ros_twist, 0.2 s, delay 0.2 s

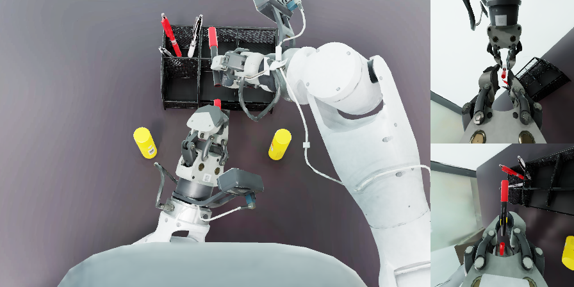R 536 0 213, 36 71 -61, 4 -67 -75, 13. L 448 -2 216, 93 -26 26, 3 -65 -76, 14. Camera 172 -8 1010, 28 1 -96, 4 -100 0

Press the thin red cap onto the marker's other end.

right_twist: {linear: {x: 0.000, y: 0.000, z: 0.000}, angular: {x: 0.00, y: 0.00, z: 0.00}}
right_gripper: {position: 0.000}
left_twist: {linear: {x: 0.041, y: -0.004, z: 0.000}, angular: {x: 0.00, y: -0.10, z: 0.03}}
left_gripper: {position: 0.000}
